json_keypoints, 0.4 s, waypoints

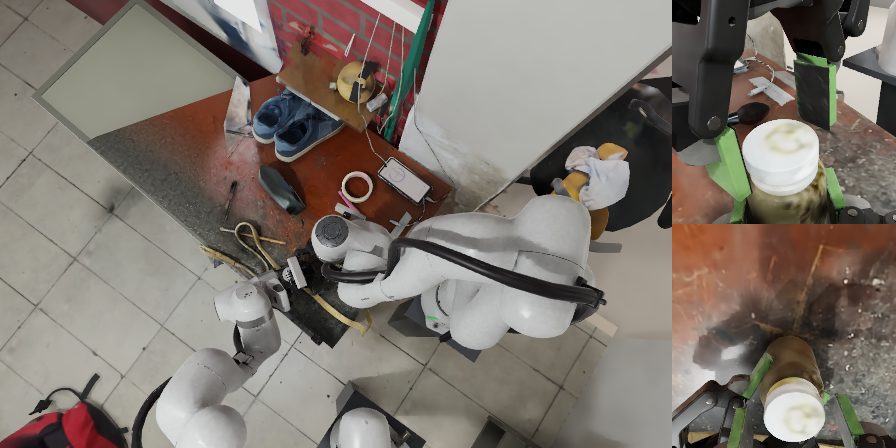R 334 -128 96, 0 0 -100, -98 -22 0, 58. L 333 -129 46, -48 -84 -24, -87 49 0, 48. Camera 215 40 1373, 13 -19 -97, -82 -58 1
{"right": {"points": [334.4, -128.8, 215.7, 372.4, -119.7, 95.7, 296.1, -136.8, 95.7]}, "left": {"points": [390.9, -27.4, 75.0, 303.7, -111.7, 46.3, 362.8, -145.3, 46.0]}}

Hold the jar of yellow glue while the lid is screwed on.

{"right": {"points": [336.1, -147.8, 234.8, 370.8, -139.2, 114.8, 301.1, -155.2, 114.7]}, "left": {"points": [391.0, -26.8, 75.0, 321.5, -121.3, 46.4, 345.4, -134.9, 46.3]}}
